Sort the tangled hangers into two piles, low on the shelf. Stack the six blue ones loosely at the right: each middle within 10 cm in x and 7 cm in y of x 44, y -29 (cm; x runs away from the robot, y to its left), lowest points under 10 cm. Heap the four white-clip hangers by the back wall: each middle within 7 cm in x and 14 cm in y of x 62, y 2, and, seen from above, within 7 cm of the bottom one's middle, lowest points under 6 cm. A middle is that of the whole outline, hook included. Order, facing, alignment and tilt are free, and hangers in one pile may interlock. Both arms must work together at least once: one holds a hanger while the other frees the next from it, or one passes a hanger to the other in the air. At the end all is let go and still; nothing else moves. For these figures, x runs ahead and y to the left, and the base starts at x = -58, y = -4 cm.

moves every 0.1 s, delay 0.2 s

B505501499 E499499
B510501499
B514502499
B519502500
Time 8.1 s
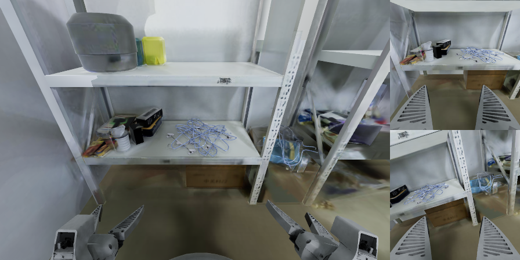C530 R569615327500538593595528488119e532563174 L438614328502536593600500498119e436559165 E500530

B521503500
B522503500
B522504500
B522504500
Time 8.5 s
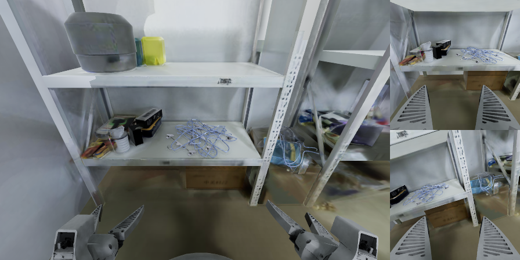C531 R572620326500538593595528489119e536568172 L441619326501536593600500499119e440564163 E500530

B522504500
B522504500
B522503500
B522503500
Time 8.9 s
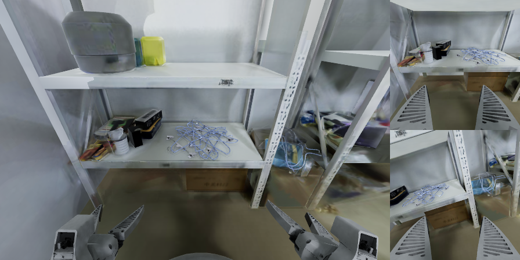C531 R573618328501538593595528488119e535566174 L442617329502536593600500497119e439562166 E500530

B522503500
B522503500
B522504500
B522504500
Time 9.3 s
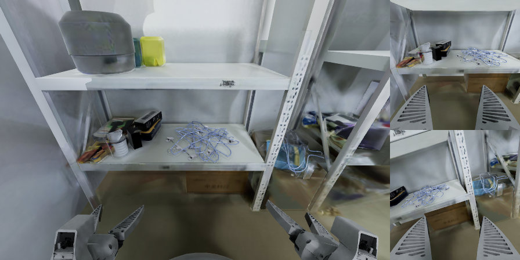C530 R576614329500538593595528489119e540561174 L445613329501536593600500499119e445558166 E500530

B522504500
B522504500
B522504500
B522503500
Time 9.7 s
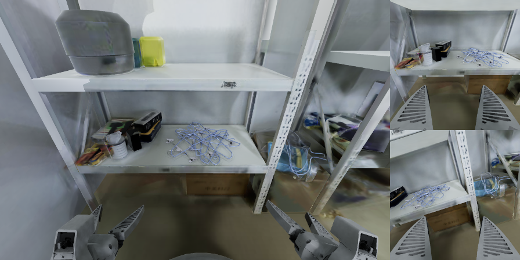C529 R569613329501538593595528487119e530560176 L438612331503536593600500497119e435557169 E500530

B522503500
B522503500
B522504500
B522504500
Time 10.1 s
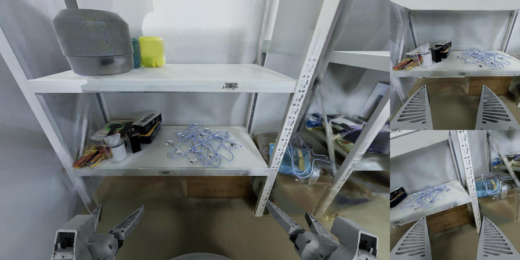C530 R576618328501538593595528488119e539566173 L445617329502536593600500498119e443562166 E500530

B522504500
B522504500
B522503500
B522503500
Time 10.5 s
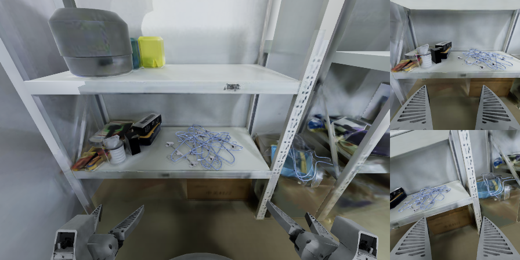C530 R573616330500538593595528489119e536563175 L442614330502536593600500498119e441560167 E500530

B522503500
B522504500
B522504500
B522504500
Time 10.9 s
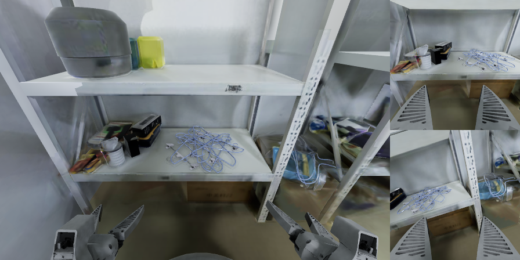C530 R571615330500538593595528489119e535563175 L441614330502536593600500498119e439559167 E500530

B522504500
B522504500
B522504500
B522503500
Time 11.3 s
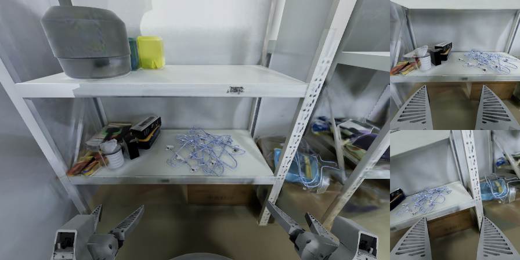C529 R572613329501538593595528488119e535561175 L441612330502536593600500498119e439557167 E500530

B522503500
B522503500
B522503500
B522504500
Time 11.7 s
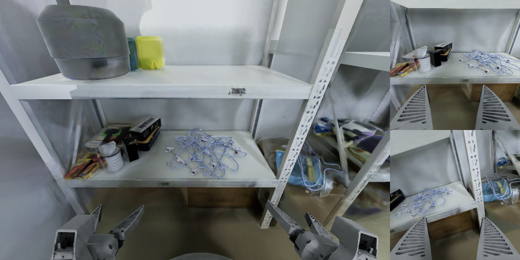C530 R571613324501538593595528488119e534560170 L440611325502536593600500498119e438557162 E500530

B522504500
B522504500
B522504500
B522504500
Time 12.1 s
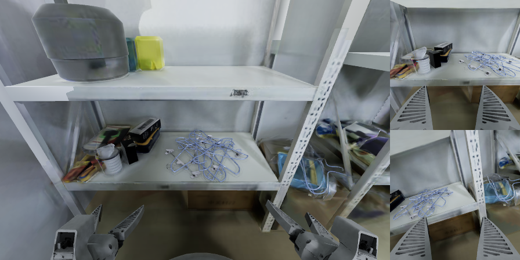C530 R571616328502538593595528487119e532564174 L440615330503536593600500496119e436560168 E500530

B521504500
B521503500
B522503500
B522503500
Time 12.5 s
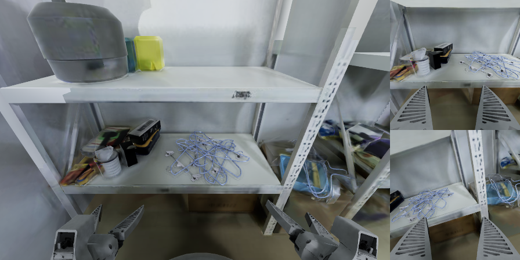C529 R575613333501538593595528488119e537561179 L444612335502536593600500497119e441558172 E500530

B522504500
B522504500
B522504500
B522504500
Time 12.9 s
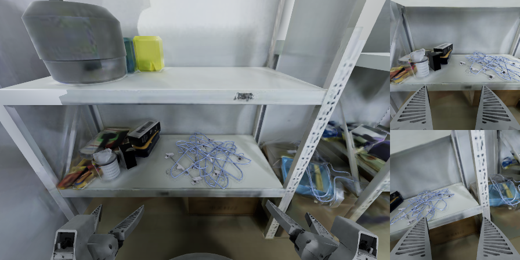C530 R573617324501538593595528488119e535565170 L442616326502536593600500497119e439561163 E500530

B522503500
B522503500
B522503500
B522504500
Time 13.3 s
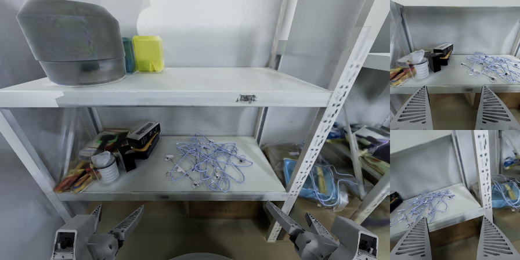C530 R572614327501538593595528487119e533561173 L441613329503536593600500497119e438558166 E500530

B522504501
B522504500
B522504500
B522504500
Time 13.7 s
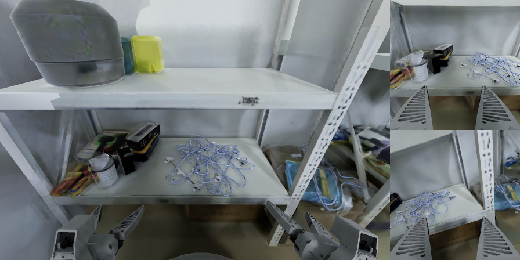C530 R572617327501538593595528488119e534564173 L441616328502536593600500498119e438561165 E500530

B522503500
B522503500
B522503500
B522504500
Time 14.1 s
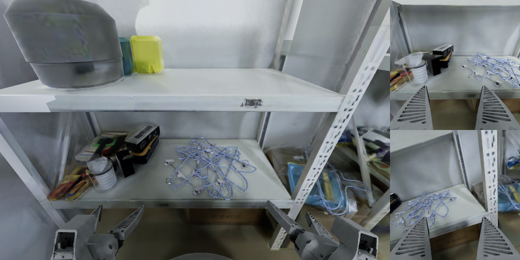C530 R573616327501538593595528488119e535563172 L442614328502536593600500497119e440560165 E500530

B522504500
B522504500
B522504500
B522503500
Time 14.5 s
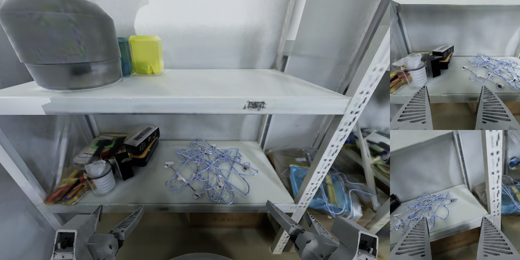C529 R569616326500538593595528489119e533564171 L438615326501536593600500498119e437560163 E500530

B522503500
B522503500
B522504500
B522504500
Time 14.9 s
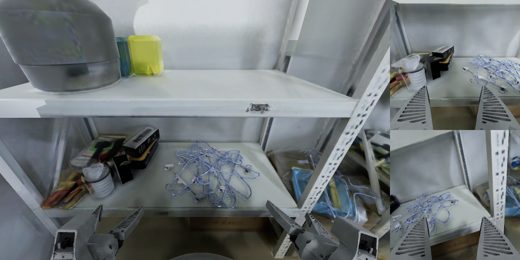C530 R573617328501538593595528487119e535565174 L442616330503536593600500497119e439561167 E500530

B522504500
B522504500
B522504500
B522504500
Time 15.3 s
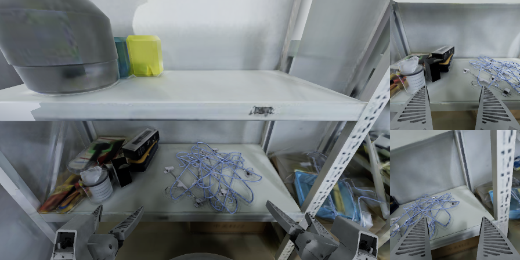C531 R575617326502538593595528487119e536564172 L444615329503536593600500496119e440561166 E500530

B522503500
B522503500
B522503500
B522504500
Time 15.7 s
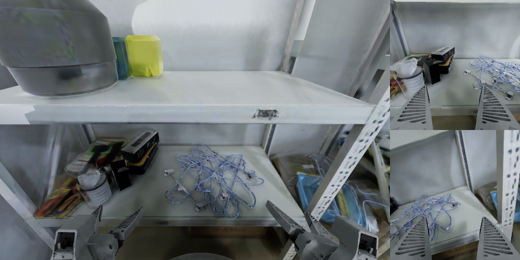C530 R573617329500538593595528488119e536564174 L442616329502536593600500498119e440561166 E500530

B522504500
B522504500
B521504500
B517503500
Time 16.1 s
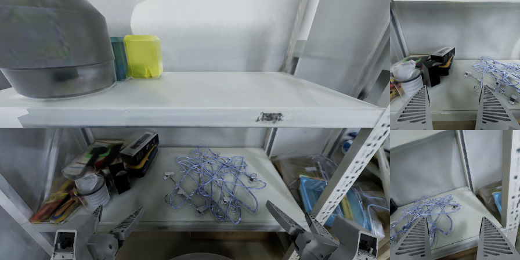C530 R572615330500538593595528488119e535562176 L441614331502536593600500498119e440559167 E500530

B512502500
B507502500
hold
hold
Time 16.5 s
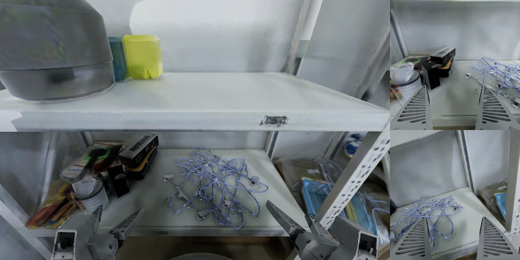C530 R573617326501538593595528487119e534565172 L442616328503536593600500497119e439561165 E500530

hold
hold
R494501508501499499460
R487502516501497499460
R475505531503494497460e530534507
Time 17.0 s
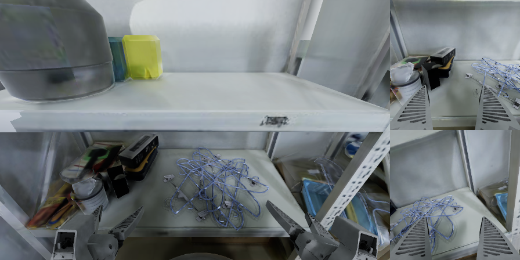C530 R572617327501537593595528488100e536568173 L442616328503536593600500497119e439561165 E500530

R465508542504492496460e537546515
R457508550504490495460
R457507553503491495482
R458506555503491495500
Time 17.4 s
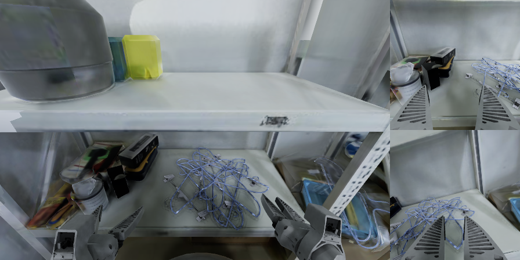C530 R560620341494533594597524498027e544581179 L442616328503536593600500497119e439561165 E500530

R458506555502491495500
R459506555501491495500
R460506554501491495500
R460506554500492494500
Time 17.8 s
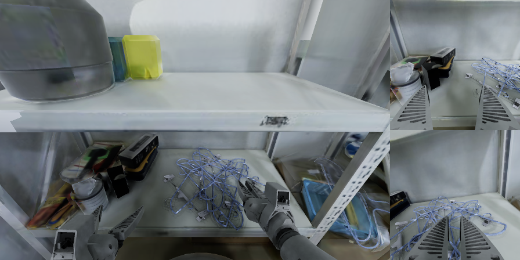C530 R542623362484532593598518511026e548598198 L442616328503536593600500497119e439561165 E500530

R460506555499492494500
R460505556498491494500
R461505555498491494500
R460504555497491493500
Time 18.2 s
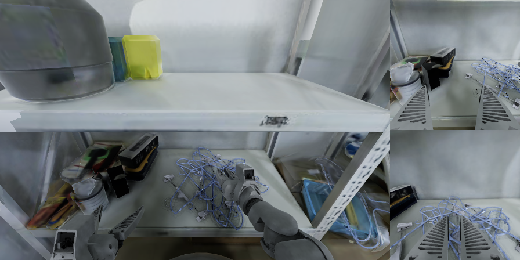C530 R525627382475535590597511522026e549609223 L442616328503536593600500497119e439561165 E500530

R460505555496491493500
R461503554495491493500
R463502552495492493500
R473500540497494495500
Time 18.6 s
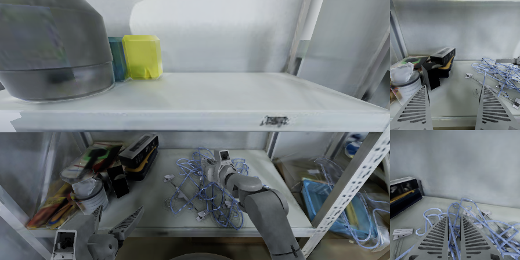C530 R509631402467544584594505534026e548610249 L442616328503536593600500497119e439561165 E500530

R481498528498496496500
R491499514499498498500
R497499505
hold
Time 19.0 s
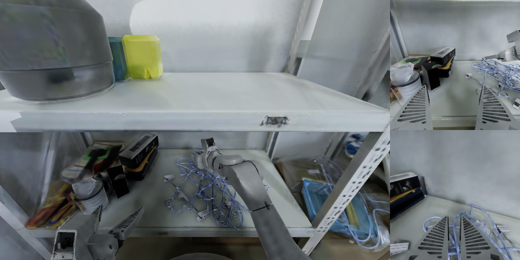C530 R500631414464548580592501540026e546607266 L442616328503536593600500497119e439561165 E500530

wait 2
R499511503
R498520505500499499500
R498524505
R499524505
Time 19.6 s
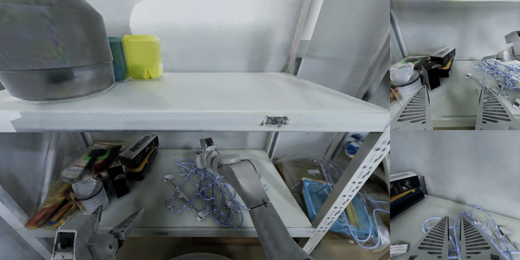C530 R500635415464548580591501541026e546606267 L442616328503536593600500497119e439561165 E500530

R499518504
R499513502
R499506501500500499474
R500502500500500499474
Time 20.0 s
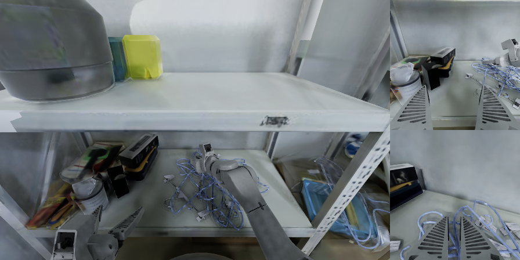C530 R499642416464548580591501541026e546606267 L442616328503536593600500497119e439561165 E500530

R500500501500500500492
R501500501500500500495
R501500501500500500495
R500499500500500500495
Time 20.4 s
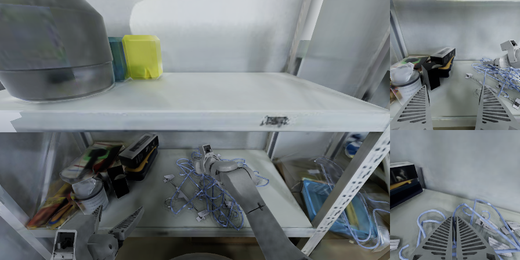C530 R499643416464549579591501541005e546606267 L442616328503536593600500497119e439561165 E500530

R500491500
R500483500
R500475501
R500473502
R500482502
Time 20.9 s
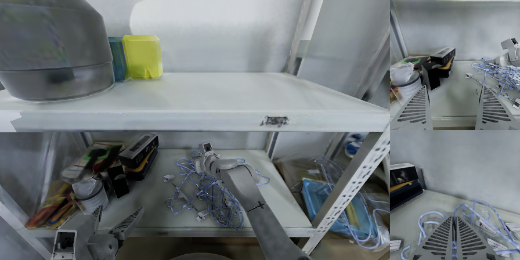C530 R499639416464549579591500541005e546606267 L442616328503536593600500497119e439561165 E500530

R501491501
R501496500
R501497501
R501498501
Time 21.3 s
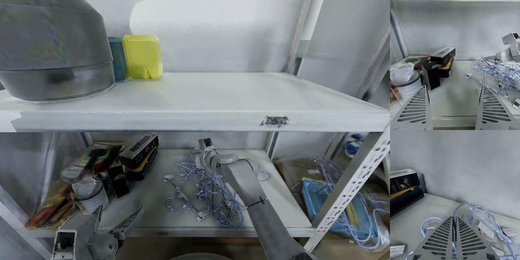C530 R499635416464549579591500541005e546605269 L442616328503536593600500497119e439561165 E500530

R501498500
R501498500
R501498500
R501498500
R501498501
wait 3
R510500501500502500495
R521501502500504500495
R542502503500507499495
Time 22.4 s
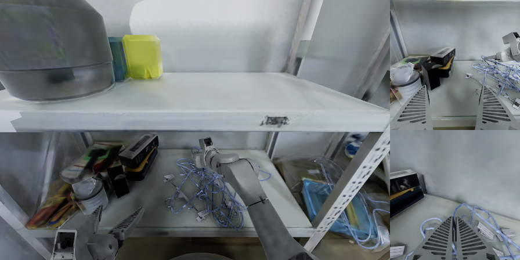C530 R500634417464549580591501541005e546606268 L442616328503536593600500497119e439561165 E500530

R558505504500509499495
R567506504500511499495
R567506504499511499495
R567505504499511499495
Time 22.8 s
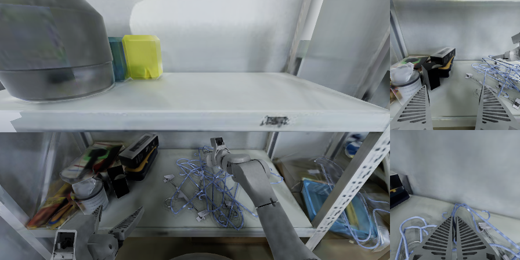C530 R521635419474548584596500529005e549607267 L442616328503536593600500497119e439561165 E500530

R567505504500511500495
R567506504500511500495
R566504505500511500495
R565504505500511499495
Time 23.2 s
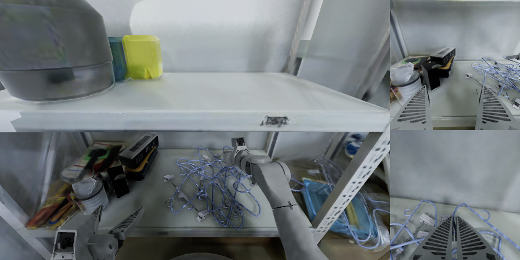C530 R549636421488549586599500514005e553608267 L442616328503536593600500497119e439561165 E500530

R564506505500510499495
R552506505500508500495
R540506505500506500495
R523514503500504500495
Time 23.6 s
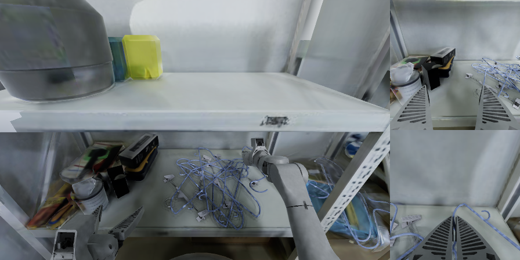C530 R574638423501549587600499500005e557607268 L442616328503536593600500497119e439561165 E500530

R515521502
R506528500
R502531499
R499525498
